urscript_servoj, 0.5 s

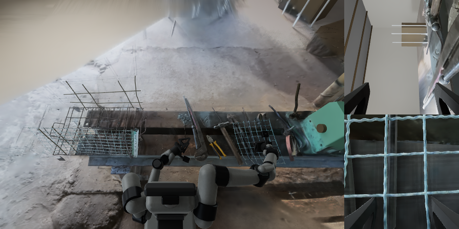R joints -30 70 -41 -49 62 10 -38, 411 -630 25, 61 4 -79, 6 -100 -1, 54. L joints 33 7 -24 -131 -98 -37 -12, 383 -117 124, 61 -79 0, 0 0 -100, 69. Camera -123 4 1231, 54 -1 -84, 0 -100 1
servoj([-0.5223, 1.2279, -0.7226, -0.8633, 1.0768, 0.1669, -0.6644]) # right
rq_move(101) # right
servoj([0.5842, 0.1303, -0.4242, -2.2829, -1.7122, -0.6384, -0.2089]) # left
rq_move(60) # left

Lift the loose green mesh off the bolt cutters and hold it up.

servoj([-0.5238, 1.2326, -0.7264, -0.8672, 1.0479, 0.1657, -0.6630]) # right
rq_move(255) # right
rq_move(57) # left
